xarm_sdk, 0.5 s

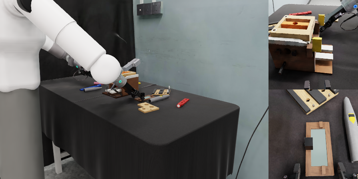R 506 -126 23, 74 2 -67, 3 -100 0, 64. L 465 208 84, 19 -93 -33, -98 -20 3, 27. Camera -209 -975 360, 61 75 -26, 77 -63 -1
right.set_servo_cartesian([506.4, -126.2, 22.7, -179.9, -47.8, 1.4])
right.set_gripper_position(778)
left.set_servo_cartesian([464.8, 207.9, 83.8, 175.4, -70.8, -73.9])
left.set_gripper_position(322)

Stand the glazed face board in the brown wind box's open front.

right.set_servo_cartesian([510.7, -126.4, 15.1, -180.0, -47.7, 1.1])
right.set_gripper_position(290)
left.set_servo_cartesian([464.9, 208.0, 83.8, 175.4, -70.9, -73.8])
left.set_gripper_position(330)
